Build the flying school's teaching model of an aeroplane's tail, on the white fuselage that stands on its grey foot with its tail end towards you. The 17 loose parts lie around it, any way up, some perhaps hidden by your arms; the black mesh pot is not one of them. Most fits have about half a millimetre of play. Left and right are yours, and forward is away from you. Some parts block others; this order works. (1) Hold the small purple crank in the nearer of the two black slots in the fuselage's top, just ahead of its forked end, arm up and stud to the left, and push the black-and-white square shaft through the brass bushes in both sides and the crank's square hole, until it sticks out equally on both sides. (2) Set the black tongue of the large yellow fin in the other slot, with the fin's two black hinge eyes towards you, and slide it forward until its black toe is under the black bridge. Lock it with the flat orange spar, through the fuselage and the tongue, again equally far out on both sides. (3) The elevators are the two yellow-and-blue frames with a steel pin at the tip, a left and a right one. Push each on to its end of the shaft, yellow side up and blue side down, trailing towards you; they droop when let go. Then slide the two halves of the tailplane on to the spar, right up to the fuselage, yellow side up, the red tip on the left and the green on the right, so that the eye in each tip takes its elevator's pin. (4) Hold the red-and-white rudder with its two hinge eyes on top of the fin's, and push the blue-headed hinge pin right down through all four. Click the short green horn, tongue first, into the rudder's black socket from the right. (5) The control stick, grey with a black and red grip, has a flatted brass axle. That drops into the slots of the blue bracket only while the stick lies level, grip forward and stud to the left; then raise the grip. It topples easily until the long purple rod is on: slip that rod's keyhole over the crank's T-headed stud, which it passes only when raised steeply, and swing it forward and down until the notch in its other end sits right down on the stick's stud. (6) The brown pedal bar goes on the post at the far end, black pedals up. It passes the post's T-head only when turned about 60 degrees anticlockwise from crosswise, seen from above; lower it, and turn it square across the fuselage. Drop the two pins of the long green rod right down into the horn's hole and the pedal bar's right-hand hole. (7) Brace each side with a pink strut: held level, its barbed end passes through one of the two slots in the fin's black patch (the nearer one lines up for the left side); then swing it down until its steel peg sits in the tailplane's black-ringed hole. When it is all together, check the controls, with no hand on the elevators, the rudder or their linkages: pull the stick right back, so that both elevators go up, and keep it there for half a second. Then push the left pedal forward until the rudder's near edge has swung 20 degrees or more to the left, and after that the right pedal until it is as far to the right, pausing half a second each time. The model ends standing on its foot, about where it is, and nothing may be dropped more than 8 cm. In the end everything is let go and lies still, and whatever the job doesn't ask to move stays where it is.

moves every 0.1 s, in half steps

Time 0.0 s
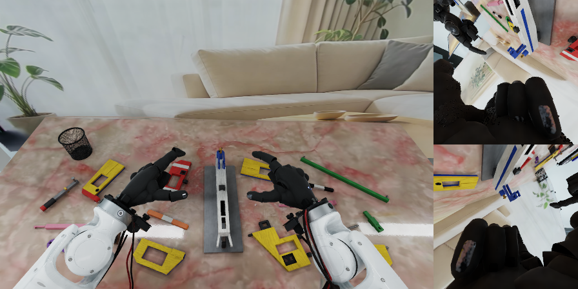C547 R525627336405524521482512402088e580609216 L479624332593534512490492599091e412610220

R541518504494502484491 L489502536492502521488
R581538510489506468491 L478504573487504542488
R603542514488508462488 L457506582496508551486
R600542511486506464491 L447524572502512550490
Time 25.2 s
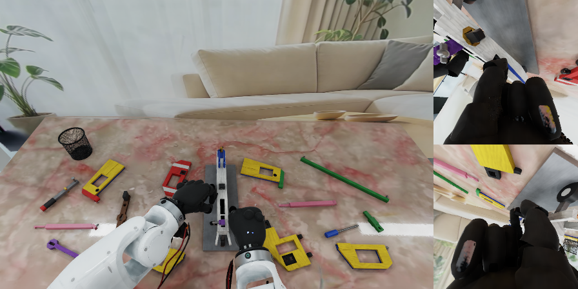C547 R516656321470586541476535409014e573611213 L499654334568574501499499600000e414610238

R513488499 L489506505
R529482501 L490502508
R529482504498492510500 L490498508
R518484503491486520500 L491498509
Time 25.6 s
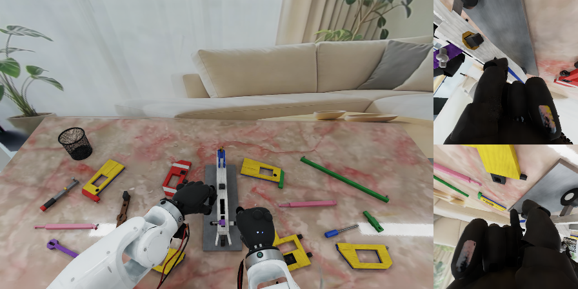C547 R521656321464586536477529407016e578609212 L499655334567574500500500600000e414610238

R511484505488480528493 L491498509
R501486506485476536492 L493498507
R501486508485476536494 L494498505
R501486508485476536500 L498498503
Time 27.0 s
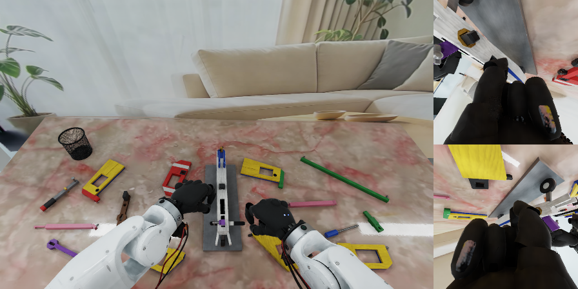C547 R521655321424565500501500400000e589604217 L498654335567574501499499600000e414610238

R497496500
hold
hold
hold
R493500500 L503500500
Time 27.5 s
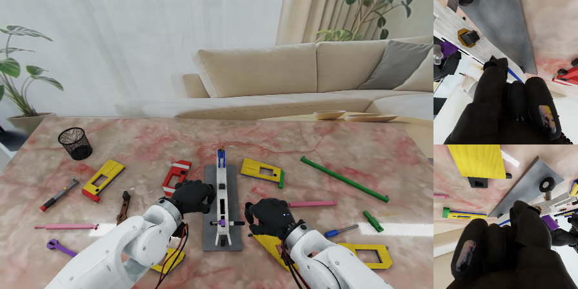C547 R521655321423564500501500400000e589604217 L498654335567574501499499600000e414610238

R488500499 L504502498
R490500500 L504502498
R493502500 L502504497
R492502501 L501504498
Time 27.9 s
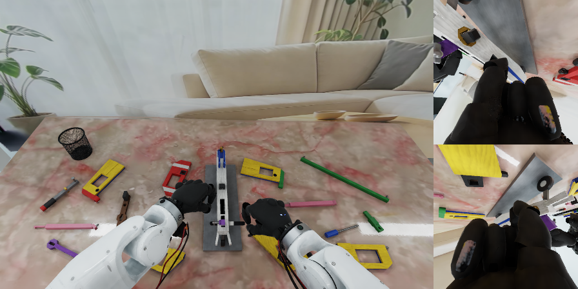C547 R519655321423564500501500400000e588604217 L498654335567574502499499600000e414610238

R490502500 L501504498
R492502501 L502504497
R493502500 L502502497
R493502500
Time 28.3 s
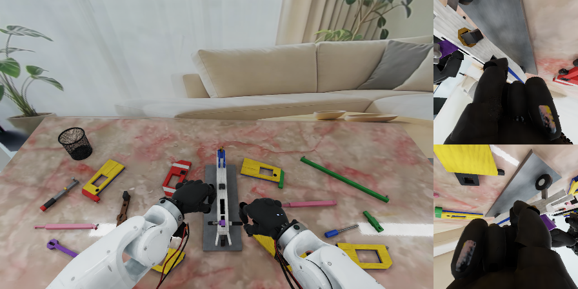C547 R517655321423564500501501400000e587605218 L498654335567574502499499600000e414610238

R496502499
hold
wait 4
R496502499
R494502498
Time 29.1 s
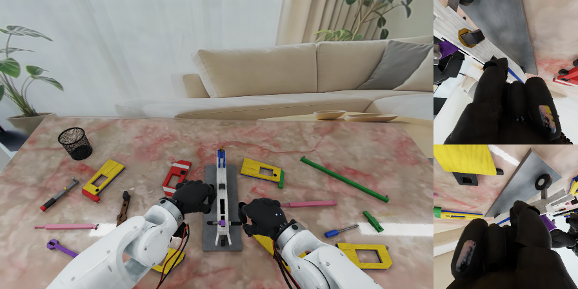C547 R516655321424564500501501400000e587605218 L498654335567574501499499600000e414610238

R494502498
R494500498
R494500498
R496500499
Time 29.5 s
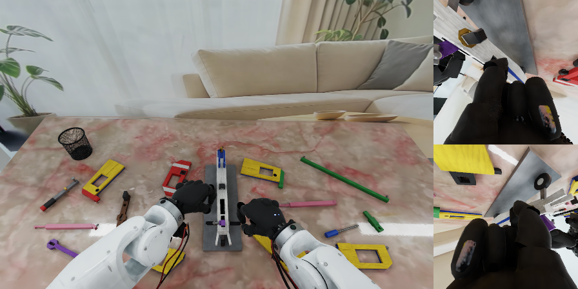C547 R515655321424564500500500400000e587606218 L498654335567574501499499600000e414610238

hold
hold
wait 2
R513488499 L481482499499500502514
R527474500 L461464500499500502505
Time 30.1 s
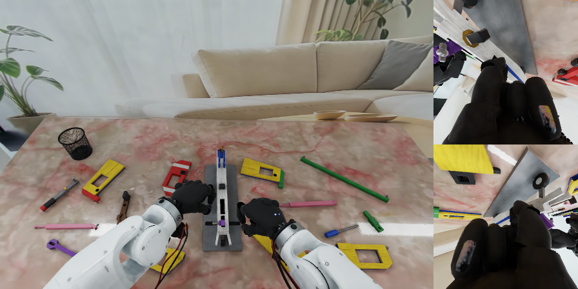C547 R516653321423564499501500400000e587605218 L497652334567574500499500600004e412609237

R536468501 L439466496502498504500
R535470503 L429480487501498506500
R528476502 L438490481499500504507
R516486502 L438492481501500506511
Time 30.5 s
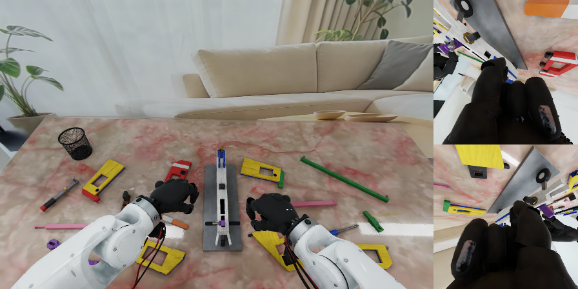C547 R521648321423564499501500400000e591602216 L484648331564576501499500600003e403605233

R506496502 L435496478501500508509
L428500477501500508505
L454498485
L452500485499500504508
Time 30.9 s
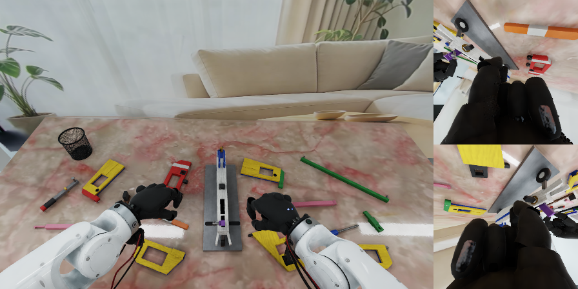C547 R522648321423564499501500400000e592602216 L473649327561579501499500600011e395599228

L441496480500500507508
L426500477500498510500
L453498484
L453500484501500506507
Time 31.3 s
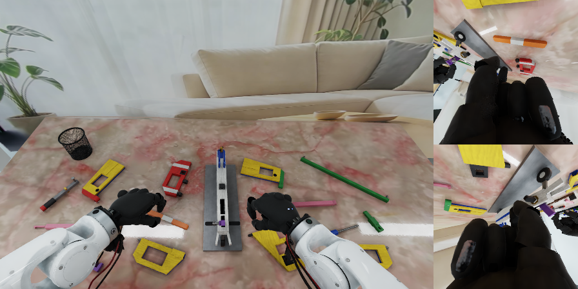C547 R522648321423564500501500400000e592602216 L462648323557582501499500600017e388592224

L441496480501500506507
L427500475500500507500
L453500484501500506500
L453500484500500507508
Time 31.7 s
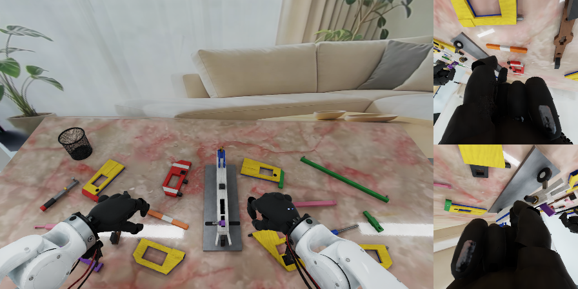C547 R522648321423564500501500400000e592602216 L451649319554584501499500600023e382584221

L443498480500500507508
L428500477500500510500
L454500482
L454500482499500504508
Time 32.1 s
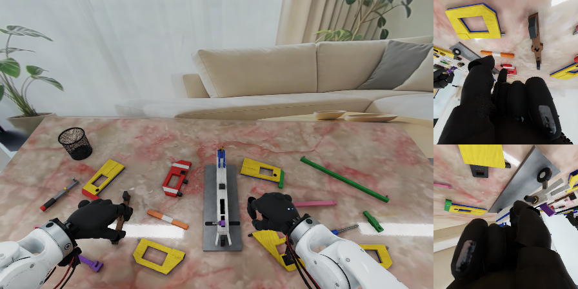C547 R522648321423564500501500400000e592602216 L440648315550587501499500600030e377574220

L442498479501500506508
L430502478500500510500
L451504483498500506500e487458501
L462502485499500504508e490464503
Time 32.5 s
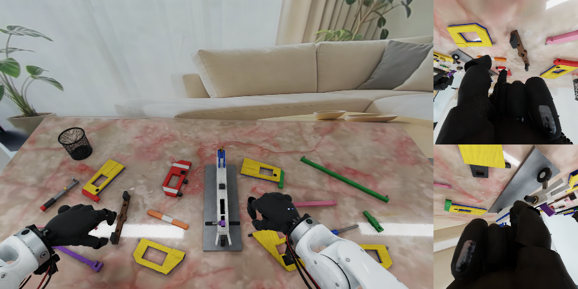C547 R522648321423564500501500400000e592602216 L430648311547588501499499600036e373564221

L462500488499500504508
L462502488
L470500491499500504500
L474502492
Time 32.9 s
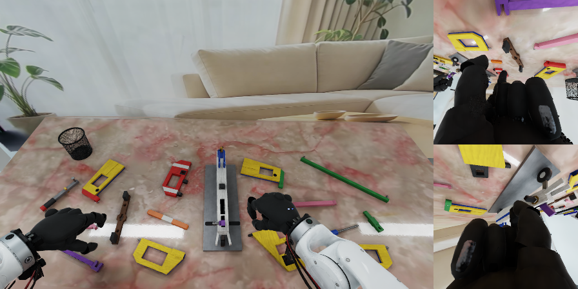C547 R522648321423564500501500400000e592602216 L424648309545590501499500600041e371556224

L479500495
L481500496500500503500
L482500497
L483500496
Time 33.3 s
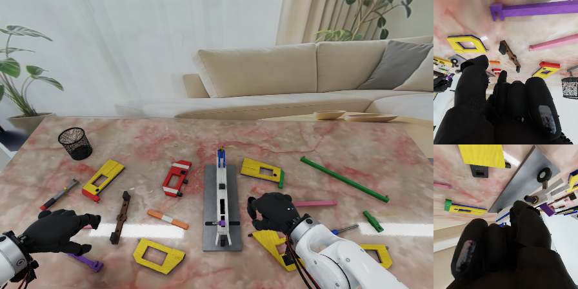C547 R522648321423564500501500400000e592602216 L421648308544590501499499600041e371551228

L483502496500500503500
L488502496
L493502500
L497500500
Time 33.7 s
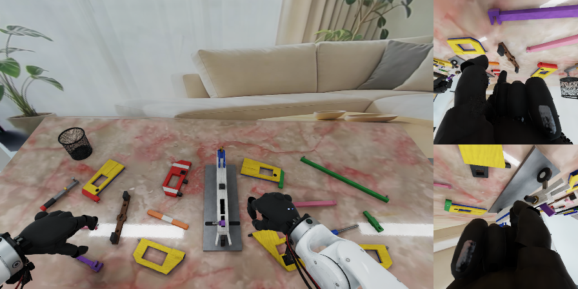C547 R522648321423564500501500400000e592602216 L419648307543590501499499600041e371551228

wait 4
L511518515
L521536529
L523534548503494495494
L526530553504498498494
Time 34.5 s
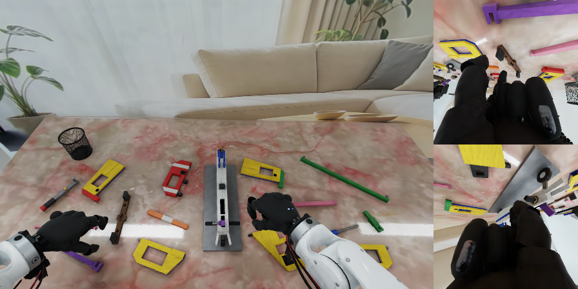C547 R522648321423564500501500400000e592602216 L423656311542591500500501600040e375569218

L525532537
L520532527
L514532515
L509530509
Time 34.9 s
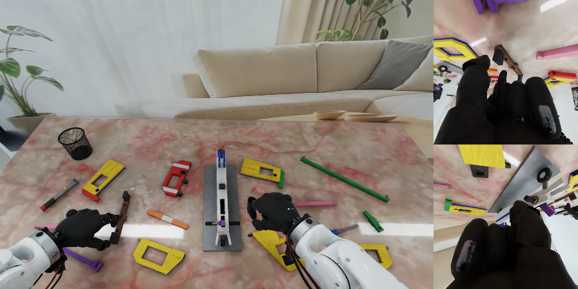C547 R522648321423564500501500400000e592602216 L427663315542591500499500600039e380581218

L507528505
L508528503
L505516503501498498491
L502504504501498498491
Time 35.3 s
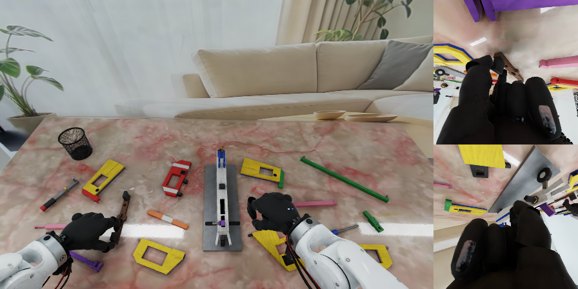C547 R522648321423564500501500400000e592602216 L428667315542591500499500600031e382585219

hold
hold
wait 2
L500500500502500501492
L500500500502500501492
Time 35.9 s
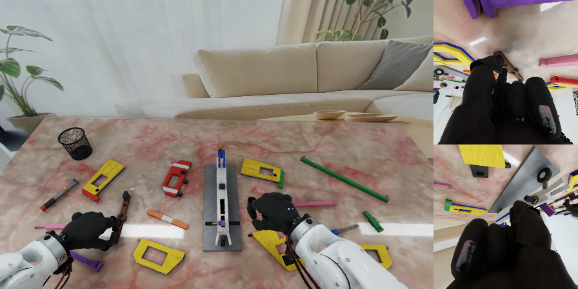C547 R522648321423564500501500400000e592602216 L428667316542591501499499600023e383585219

hold
hold
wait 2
L501500498500500500490
L501500498500500500490
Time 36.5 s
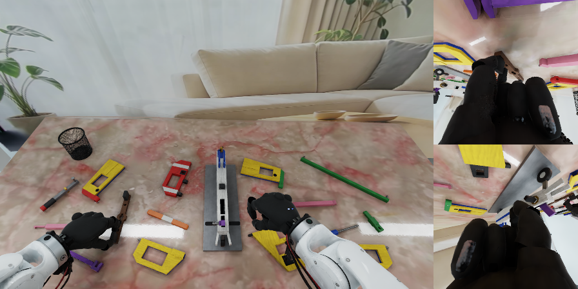C547 R522648321423564500501500400000e592602216 L428667316542591502499499600021e383585219

L500500500500500500492
L500500500500500500492
L500500500500500500492
L500500500500500500482
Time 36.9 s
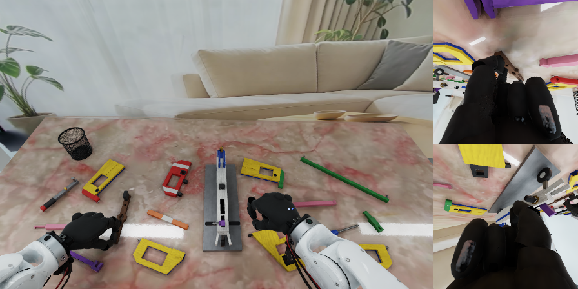C547 R522648321423564500501500400000e592602216 L428667316542591502499499600021e382585219

hold
hold
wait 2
L500470500
L500440500
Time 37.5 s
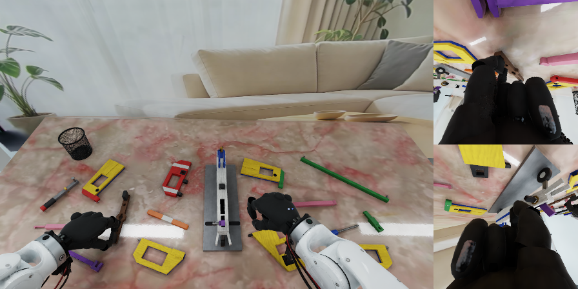C547 R522648321423564500501500400000e592602216 L428664315543590501498500600021e381583218

L498452503
L499484502
hold
hold
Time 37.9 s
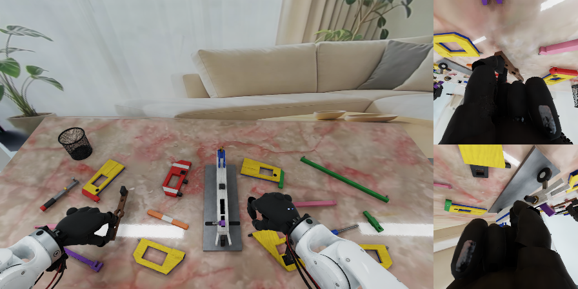C547 R522648321423564500501500400000e592602217 L428660316542591502499499600021e379579219

hold
R473470503514486490514 L534474497504524505490
R445440508528472481507 L568450494508546510490
R422422514532464483506 L584434498510554510490
R419428514528462488505 L584436498510554510490
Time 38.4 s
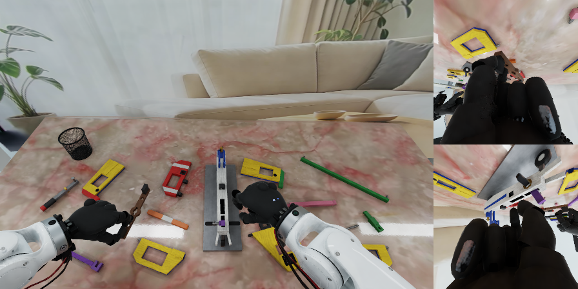C547 R511638323432573497521516403007e592602223 L440651313535593493530496595021e378577223

R416436515524458490512 L583434500512554511490
R414440515521456488511 L585432501513554509490
R413454522519456484515 L587432502511554508490
R410464527517456483511 L587432502513554509490
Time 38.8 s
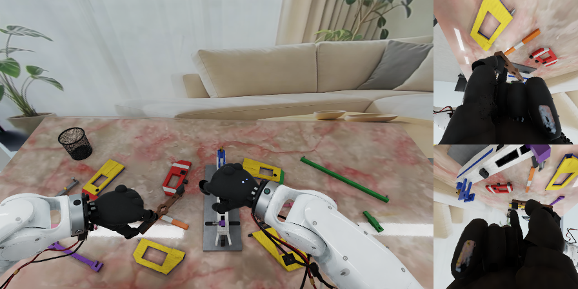C547 R494628325442580487552524418025e588604239 L457640312523596487565495576021e379580230

R414496535513462478505 L553454505509530504490
R421524542511466474500 L520478507506508499490
R454522527505480482500
R485504511502494494500
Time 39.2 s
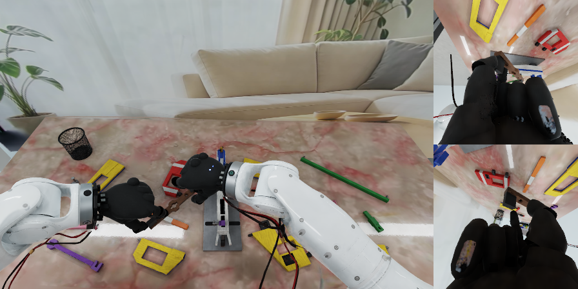C547 R482631331456588482569521431027e579604254 L461636312521597488571493570021e381582234

hold
hold
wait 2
R525482496519508511500 L524464512484504491490
R551464490537516524500 L547428523467508484490
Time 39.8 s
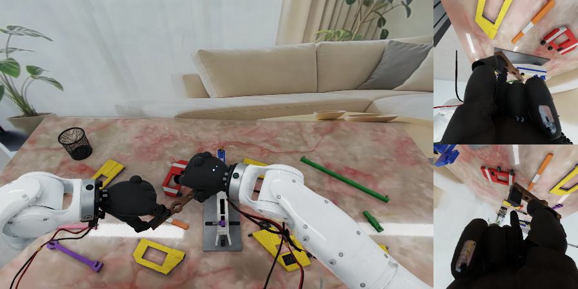C547 R485628332451587493565532431027e582604250 L465632312525594477572497569021e382583237

R567462478541518529500 L556408539467508481490
R565462477540516530500 L554408541468508480490
R564458482537516534500 L555410536467510481490
R565456487535518537500 L555412536467510481490
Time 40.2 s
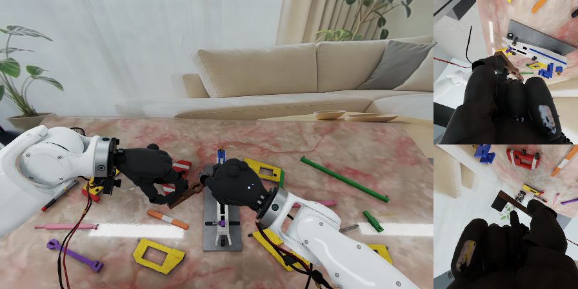C547 R498617329432569524545566439027e592602234 L477613318536580451577504564021e390585254

R562450495537518534496 L555412536467508481490
R562448502538516529500 L555414536464508482490
R557446506540516526500 L533448526481506489490
R553446508543520523500 L510482514
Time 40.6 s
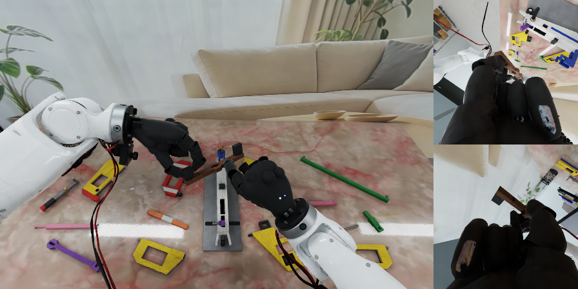C547 R510605329424542550522589460026e592603227 L485600323541565436580507559021e397584267

R529472504525512513500
R510496502505504503500
hold
hold
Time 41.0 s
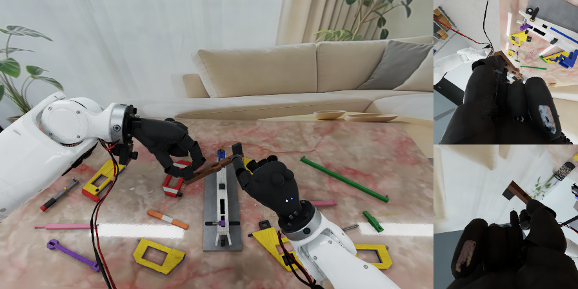C547 R512603329424536555517592465026e590604226 L485600323541565436580507559021e397584267

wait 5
R486508512
R477514523
R480514518497500500500
R482512515497500500494
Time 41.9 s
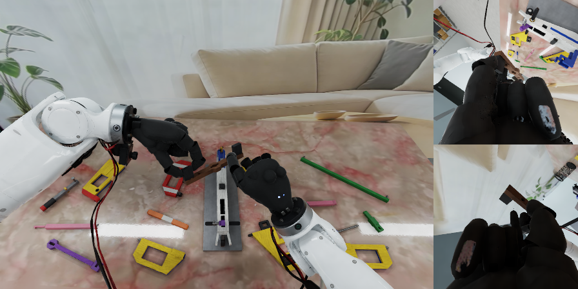C547 R509604332424535555516592464024e587606229 L485600323541565436580508559021e397584267

R482512515498500499494
R485510511
R486508510
R487508508
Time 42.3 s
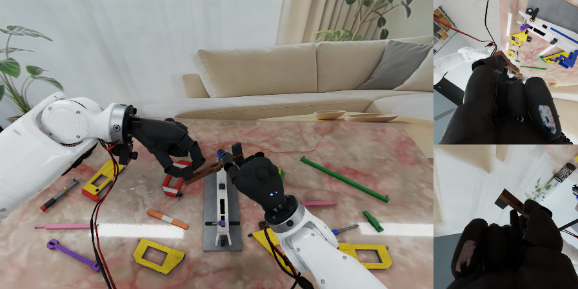C547 R506606335425536555517591463020e585607231 L485600323541565436580508559021e397584267

R489508509
R491506506
R492502501500500500492
R491500499500500500492
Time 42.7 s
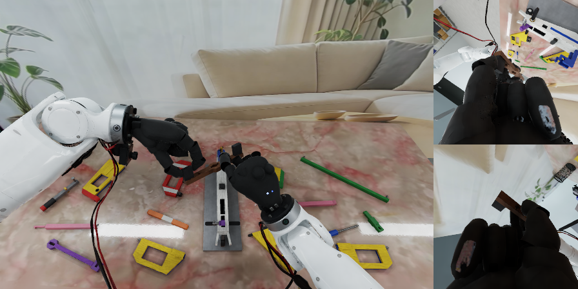C547 R505607335425536555516591463013e583608232 L485600323541565436580508559021e397584267

R491500496500500500493
R489500495
R492502497501498498495
R493502495501498498495
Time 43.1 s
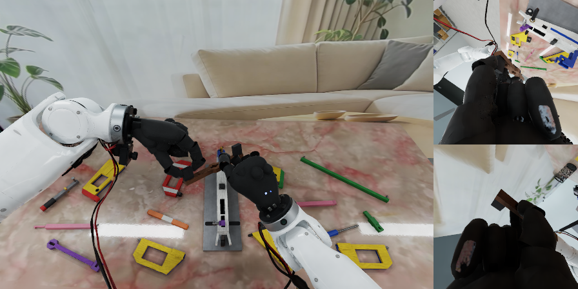C547 R504606336425536556516591463008e583608232 L485600323541565436580508559021e397584267

R493502495500498500495
R493502495
R493502495
R493502495
R495502497
R495500497
R495500497
R495500497
R495500497
R495500497
R495500497
R495500497
R495500497
R495500497
R495500497
R495500497
R495500497 L502500501500500500507
R495500497 L500500503
R495500497 L500502503500500500514
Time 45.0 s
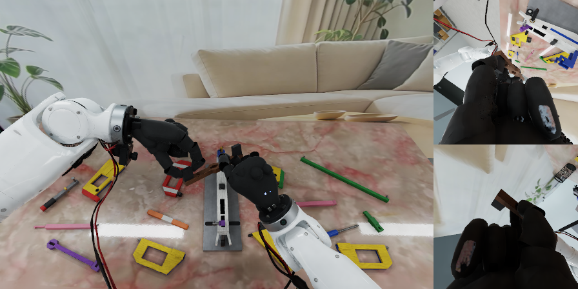C547 R504607335425536555516591463008e583608232 L485600323541565436580508559022e397584267

R495500497 L500502503500498500511
R497500498 L491486516
L482470529
L476460542
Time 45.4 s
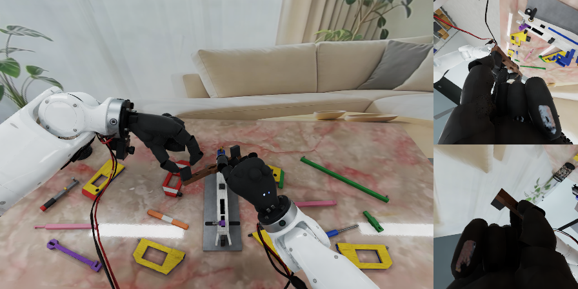C547 R503607335424536555517591463008e583608232 L483597326541565436580508559027e398583268

L476460542
R503498502 L484476526
R503498502 L495492511
R503498502
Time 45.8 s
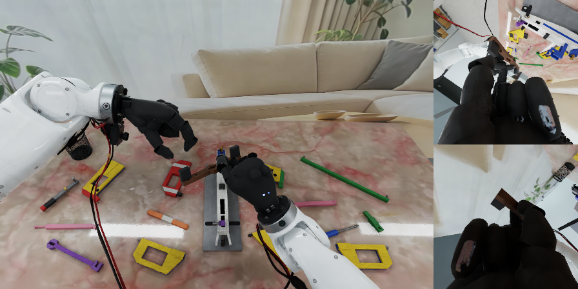C547 R503607335424536555517591463008e583608232 L480593331541565436580508560027e399581271

R503500502
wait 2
R522480503519510491495 L490492493479496492500
R542460503537520482495 L482484485455492483500
R550450501544522479495 L478492487447486485505
R549450500543522481495 L482496490448482488505
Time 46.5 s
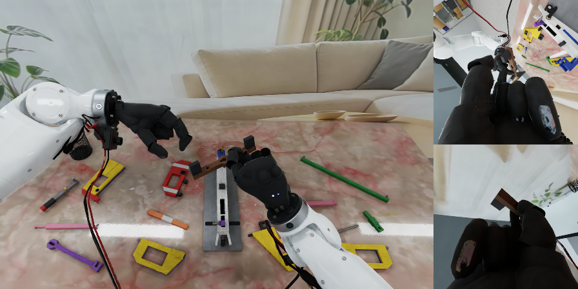C547 R511599335437528573524596485008e586606231 L478589328552539424577517561029e397582269

R549450503541524480495 L487498491446480489505
R548450502542524478495 L492498490448480490500
R550450501544522479495 L498500489449478493506
R550452501543522481495 L500502490449476496505
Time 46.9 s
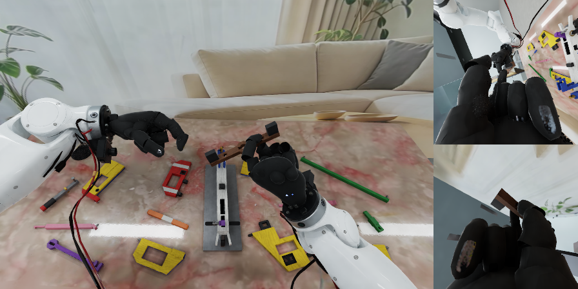C547 R521588335454510588538592510008e589605230 L477588327566505425569537563035e393584262

R551452504541524480495 L504504491451474497507
R551452507542524478495 L509504491451472497505
R533470506525514488495 L515508493451474497506
R512492504507504497495 L519510494451474497505
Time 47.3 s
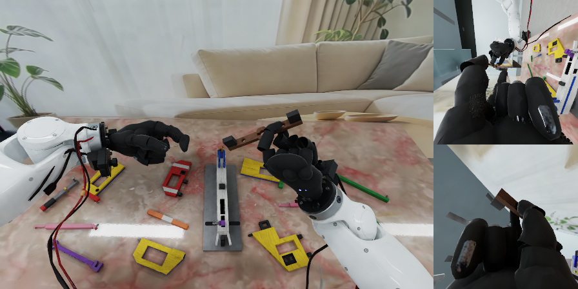C547 R529580336465494594550583524008e591604231 L479588327580478444557557558042e389585254

Re483512493 L529512501449476496500
Re481514492 L535516503449478496500
R502504501 L547518509449480496500
R500504503 L558518511448482498500
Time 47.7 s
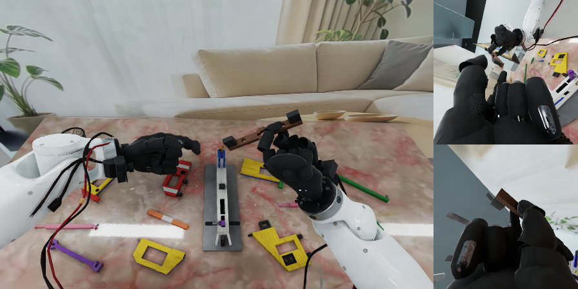C547 R529580336465493594550583524008e589605230 L487592330586459471550576542043e391589251

L572522519447484499500
L580526525447486499500
L550514516471492499500
Re487508494 L515502503494498498500
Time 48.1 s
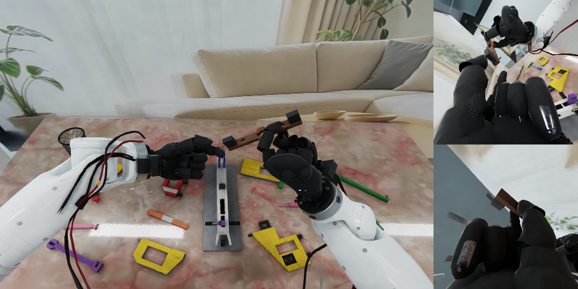C547 R529580336465493594550583524008e588605230 L499595333588453490548585523043e400596254

Re489506495
hold
hold
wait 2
L516492499502500501500
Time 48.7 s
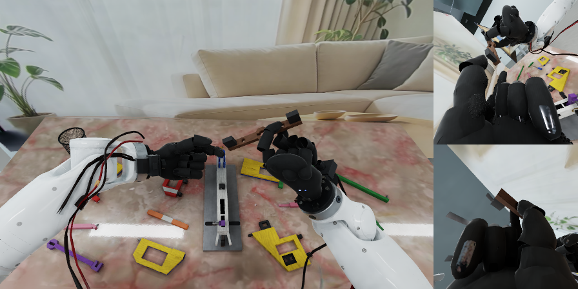C547 R529581336465494594550583524008e587606230 L499596333588453490547585523043e400596254

L531484497
L535478495503504502500
L525484496e505492518
L520488497
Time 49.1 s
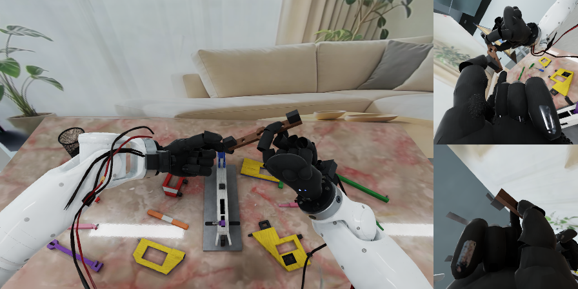C547 R529581336465494594550583524008e587606230 L504593333588454489547585524043e402597257

L518492495
L518492495
L518492495
L512492496e495490511
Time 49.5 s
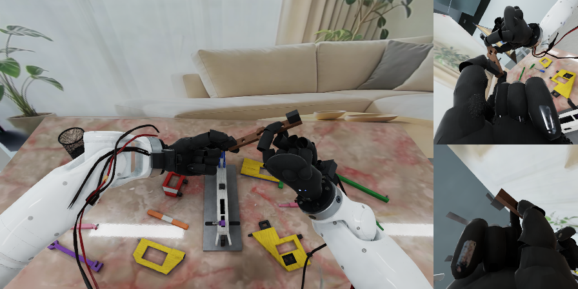C547 R529581336465494594550583524008e587606230 L507591333588454489547585524043e403597258

L506494499501502498490e490486510
L499500504502500501490
L499504509500500503488
L498500510500500503492
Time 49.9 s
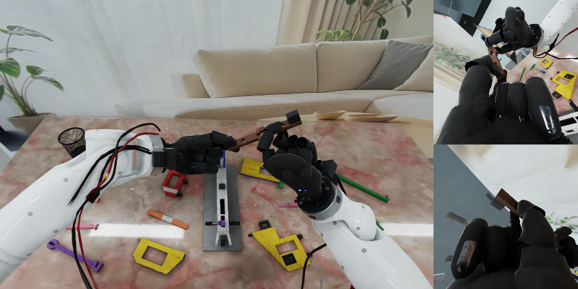C547 R529581336465494594550583524008e587606230 L507591333588454488547585524033e402595259

L498500506502500501483
L499500504500500500483
L499500504500498500483
L499500502
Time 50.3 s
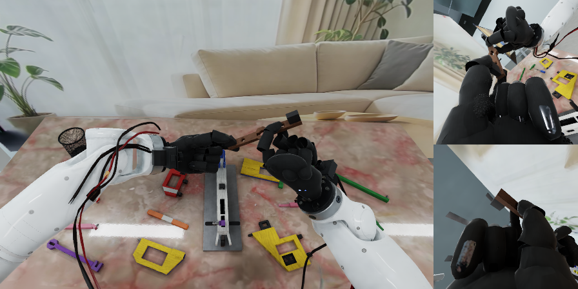C547 R529581336465494594550583524008e587606230 L507591334588454488547585524033e403595260

hold
Le495492504
Le495492504
hold
